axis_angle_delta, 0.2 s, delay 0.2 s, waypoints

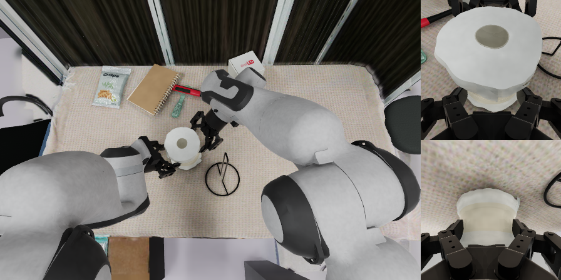R 536 44 66, -36 61 -70, -86 -51 0, 70. L 486 131 62, 37 -60 -71, -85 -52 0, 70. Camera 211 -15 901, 37 1 -93, -3 -100 -2

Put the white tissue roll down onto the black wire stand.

right position: -0.1 0.0 0.4; rotation: -0.80 -0.06 0.59 0.3; gripper: 7.0
left position: -0.2 0.1 0.6; rotation: 0.75 -0.05 -0.65 0.5; gripper: 7.0
